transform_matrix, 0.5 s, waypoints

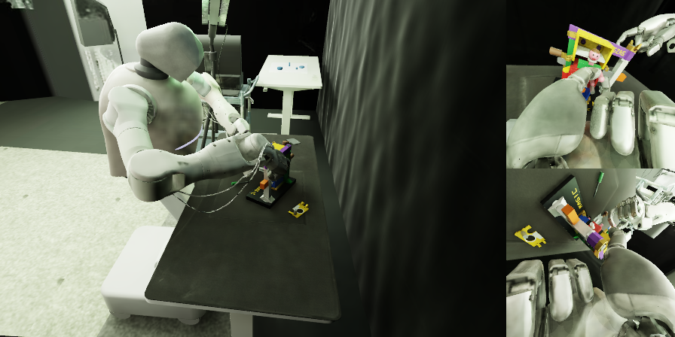R 464 -120 200, -22 54 -82, -95 6 29, 94, tips -67 -41 197, -70 -153 196, -28 -79 96, -7 -84 89, 10 -90 78. L 413 61 158, 76 -60 24, -48 -77 -42, 9, tips -39 85 189, -39 101 189, -25 77 97, -6 79 93, 13 85 83. Camera 473 -1095 816, -6 84 -53, 100 7 0
right matrix: -0.209 -0.954 -0.217 0.464 -0.842 0.062 0.536 -0.120 -0.498 0.295 -0.816 0.200; gripper: 0.094; thumb: -0.067 -0.041 0.197; index: -0.070 -0.153 0.196; middle: -0.028 -0.079 0.096; ring: -0.007 -0.084 0.089; little: 0.010 -0.090 0.078
left matrix: -0.440 -0.478 0.760 0.413 -0.201 -0.773 -0.602 0.061 0.875 -0.417 0.244 0.158; gripper: 0.009; thumb: -0.039 0.085 0.189; index: -0.039 0.101 0.189; middle: -0.025 0.077 0.097; ring: -0.006 0.079 0.093; little: 0.013 0.085 0.083

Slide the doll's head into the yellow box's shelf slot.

right matrix: -0.208 -0.954 -0.217 0.464 -0.842 0.062 0.536 -0.120 -0.498 0.294 -0.816 0.200; gripper: 0.095
left matrix: -0.420 -0.480 0.771 0.414 -0.178 -0.789 -0.588 0.059 0.890 -0.384 0.245 0.160; gripper: 0.000; index: -0.039 0.100 0.189; middle: -0.026 0.077 0.097
